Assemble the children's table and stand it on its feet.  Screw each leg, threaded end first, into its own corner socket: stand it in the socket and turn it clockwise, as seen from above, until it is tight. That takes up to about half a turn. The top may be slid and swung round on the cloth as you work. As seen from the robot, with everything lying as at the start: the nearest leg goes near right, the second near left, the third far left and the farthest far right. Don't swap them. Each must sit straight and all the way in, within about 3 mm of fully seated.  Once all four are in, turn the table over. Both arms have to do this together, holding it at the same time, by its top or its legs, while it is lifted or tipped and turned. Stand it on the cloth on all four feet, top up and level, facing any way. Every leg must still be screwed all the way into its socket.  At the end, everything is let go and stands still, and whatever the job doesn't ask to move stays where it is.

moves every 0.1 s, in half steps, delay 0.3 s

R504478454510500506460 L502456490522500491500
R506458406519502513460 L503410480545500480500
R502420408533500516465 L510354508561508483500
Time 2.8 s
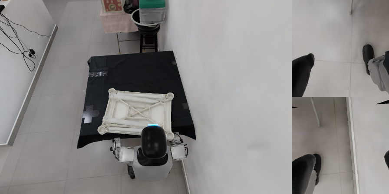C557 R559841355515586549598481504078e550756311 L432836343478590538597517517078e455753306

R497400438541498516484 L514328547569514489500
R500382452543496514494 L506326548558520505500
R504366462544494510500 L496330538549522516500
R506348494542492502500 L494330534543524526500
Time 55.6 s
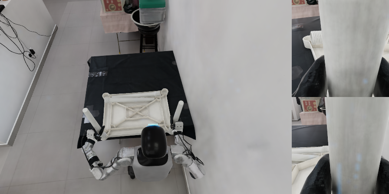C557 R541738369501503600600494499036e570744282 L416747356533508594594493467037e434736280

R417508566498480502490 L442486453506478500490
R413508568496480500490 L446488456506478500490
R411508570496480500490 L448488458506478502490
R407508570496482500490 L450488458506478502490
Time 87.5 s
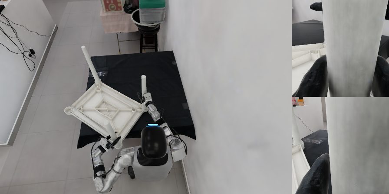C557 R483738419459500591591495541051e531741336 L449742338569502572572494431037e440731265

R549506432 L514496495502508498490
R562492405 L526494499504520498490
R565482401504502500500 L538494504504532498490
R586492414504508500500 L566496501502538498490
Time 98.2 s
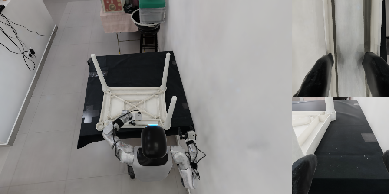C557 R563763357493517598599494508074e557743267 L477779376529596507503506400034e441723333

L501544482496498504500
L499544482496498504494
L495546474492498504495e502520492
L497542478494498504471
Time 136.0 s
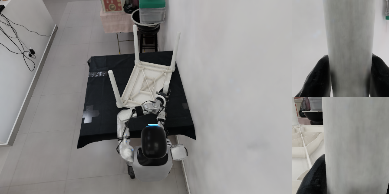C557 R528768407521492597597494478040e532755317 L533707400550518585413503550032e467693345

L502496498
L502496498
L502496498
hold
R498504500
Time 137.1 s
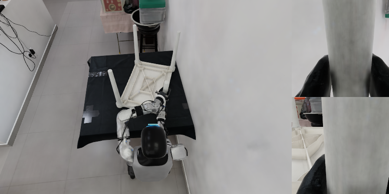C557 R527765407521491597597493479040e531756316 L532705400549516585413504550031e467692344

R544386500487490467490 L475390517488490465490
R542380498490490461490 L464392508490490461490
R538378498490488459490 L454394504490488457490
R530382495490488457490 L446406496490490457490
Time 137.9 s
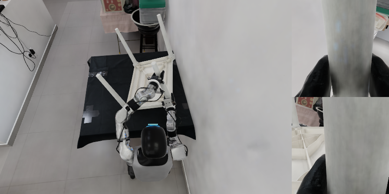C557 R535728407501497600590456498040e543752323 L519669406538507592414540532032e465682340

R488418501496490458490 L415470484496492456490
R469426517496490458490 L402484494496492456490
R459430528496490458490 L392492505496492458490
R442440533496490460490 L383508509496494458490
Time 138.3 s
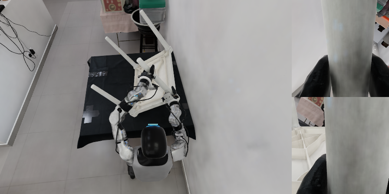C557 R534710406490500600576435508040e554739336 L503657404529500596425562523032e458681337

R436446533496490458490 L382518507496496458490
R433456529498490460490 L386530499498496460490
R433466527498490460490e461436518 L392540495498496462490
R433478521500490462490 L400552487498496464490
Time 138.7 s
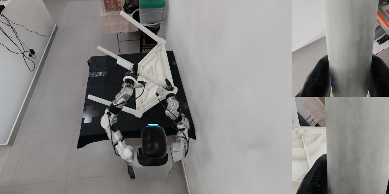C557 R524696409481504598555418514040e555722345 L480652404518493598442580516031e446686334

R435486515500492464490 L407562482500496464490
R444496507502492466490 L425572475502498464490
R454502504504494466490 L439578471502500466490
R468510497505496470490 L459582472503504468490
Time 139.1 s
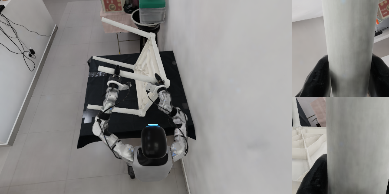C557 R509689411474508596532407516040e548710348 L457656401507488599462592514031e435693326

R476512491507500472490 L469584473505506470490
R499512488511504478490 L495578478507510474490e485492433
R519508485513508485490 L513570483507514476490e494484450
R541500490514508491490 L536560496507516480490
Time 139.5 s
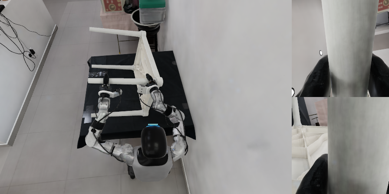C557 R499689409470510595510402514041e544705349 L442668395498483599480597516031e427699314

R554492496516508495490 L550552504507516482490
R564482505518508499490 L560538511507514486490
R564478507520508501490 L561534515506512494468
R572478509520506503490 L569530519504510498468
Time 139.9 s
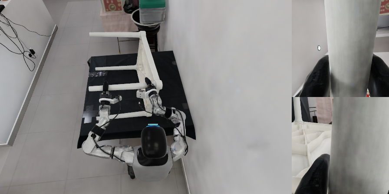C557 R500693407473509596498400509042e546707348 L442677392498478597491597522032e425698307

R580476510518506503490 L575532523502510502467
R586476512518506505490 L581536526498510504490
R586478512516506505490 L581540528496508506490
R588476510516506505490 L583542528496508506490
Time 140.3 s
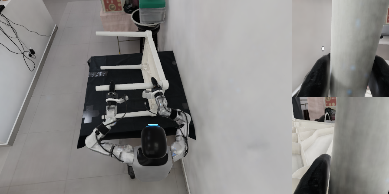C557 R511693408477501597497400501044e554710346 L453676393502469595498595531035e426704315

R592476510518506505490 L585546530496508506490
R592476510518506505490 L585546530496510508490
R594476510518508507490 L585546530496510508490
R596476512518508507490 L587548532496510508490
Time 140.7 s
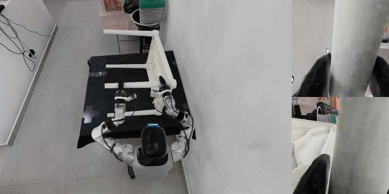C557 R524692410479495598497400494044e563714342 L465674396504464593499593536036e432707326

R600476513518510507490 L589550534494508508490
R600474511518510505490 L587554534492508510490
R598476508516510505490 L585556532492510510490
R588476506516510505490 L577558530489510512490
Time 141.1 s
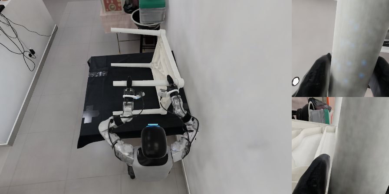C557 R535691412480487597498401486045e570717337 L478673399506458590500591542037e440707335

R582476504514510505490 L567558527489510512490
R568476503512510505490 L557558525487510511490
R560478501510510504490 L545560522485508511490
R550478498508512504490 L539562520483510511490
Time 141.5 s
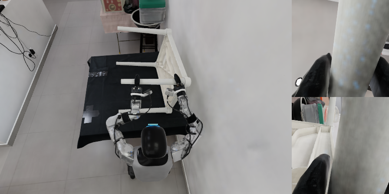C557 R546690414481481596498402481045e574718332 L488672401507453588502588547037e449708341

R544478496508510504490 L533562518481510511490
R542478496508512504490 L529562517481510511490
R542478496508510504490 L529564517482510509490
R542478496508512504490 L529564517482510509490
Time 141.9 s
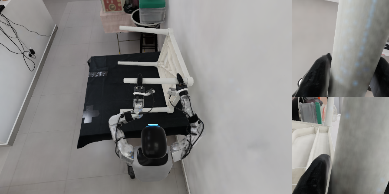C557 R549690414481480596498402479045e575718331 L491671402507451587501587549037e452708343

R542478496508510504490 L527562517482508509490
R542478498508512504490 L525558515482508509490
R542478498508512504490 L525558515482508509490
R542478498508512504490 L525558515482508509490
R542478498508512504490 L525558515482508509490
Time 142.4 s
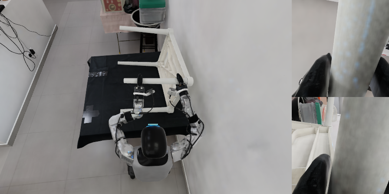C557 R549690414481480596498402479045e575718331 L491672402507450586501587550037e452708343

R538478496508510504490 L523558515482508509490
R536478496508510504490 L523558515480508509490
R534478496508510504490 L523558515480508509490
R534480498506510504490 L523558517480508509490
R536480498506510504490 L521556517482506509490
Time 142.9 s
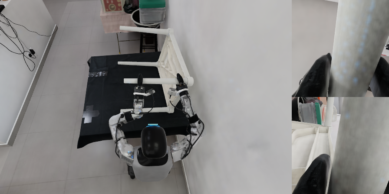C557 R549690414481480596498402479045e575718331 L492672402508450586501587550037e452708343

R536480498506510504490 L519554517482506509490
R530480497506510504490 L517554517482506507490
R528480497506510504490 L517554515482506507490
R530480497506510504490 L517554517482506507490
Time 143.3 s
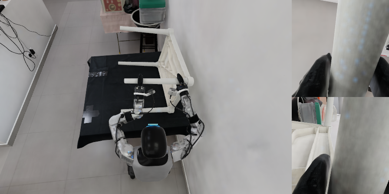C557 R550690414481479596498402479045e576718331 L492672402508450586501586550037e452708343

R526480497506508504490 L515552517482506507490
R522482497506506504490 L513550517480504507490
R518482497506506502490 L513550515480504505490
R512482497506504502490 L509544514482502505490
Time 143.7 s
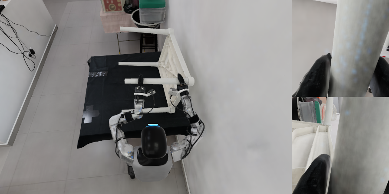C557 R551690414482479596498402479045e576718331 L493672402510450586501586550036e452708343

R508482496506502502490 L505538512486502503490
R504482496506502502490 L504532510488502503490
R502482496506500502490 L504530510490502502490
R502482496506500502490 L504522508490502502490
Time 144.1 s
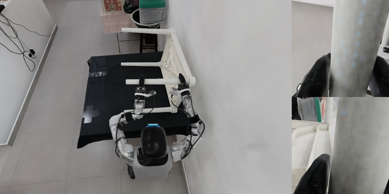C557 R553690415484480597498402479044e576718330 L494675402511453588500588547035e452709343

R498482496506500500490 L502512504
R494482494508498500490
R490484494506496498490 L498488496506498500490
R488484493506496498490 L496486496506498500490
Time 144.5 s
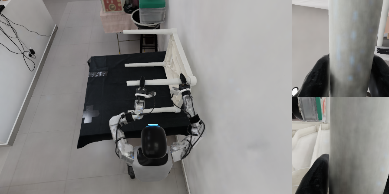C557 R555690415487481597499402480041e576718330 L495680404513459591500591541033e452710343

R488486495506496498490 L496488496506498500490
R488486495506496498490 L498488496
R488488495506496498490 L498488496
R490488496506496500490 L498490498
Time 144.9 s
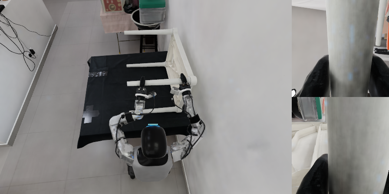C557 R556690415488480597499402480040e576718330 L495681404513461591499592540032e452710343

R492488496 L498490498
R492490496 L498492498
R492494498 L498492498
R492496498 L500492498
R492498500 L500494498
R492498500 L500494498
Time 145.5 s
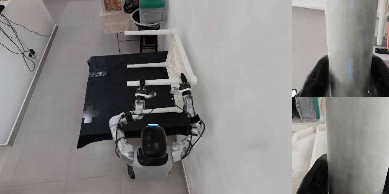C557 R556689415488479597499402479040e576718330 L495680404513461591499592540032e452710343

R494500500 L500496498
R494500500 L500496498
R494502500
R496502500
